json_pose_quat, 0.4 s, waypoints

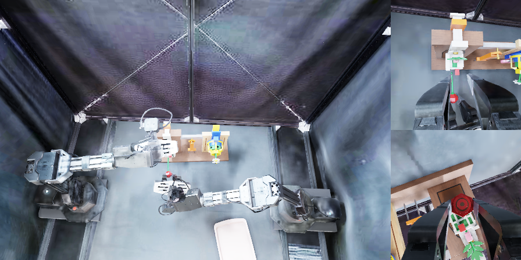R 104 88 108, 68 29 -67, -6 94 34, 26. L 170 106 297, 58 -4 -81, 11 -98 13, 20. Camera -240 -37 1267, 44 1 -90, 4 -100 1
{"right": {"position": [0.104, 0.088, 0.108], "rotation": [0.368, 0.034, 0.914, 0.171], "gripper": 0.026}, "left": {"position": [0.170, 0.106, 0.297], "rotation": [0.045, 0.949, 0.074, 0.304], "gripper": 0.020}}

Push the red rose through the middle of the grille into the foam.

{"right": {"position": [0.103, 0.090, 0.115], "rotation": [0.367, 0.032, 0.912, 0.179], "gripper": 0.000}, "left": {"rotation": [0.045, 0.949, 0.075, 0.303], "gripper": 0.019}}
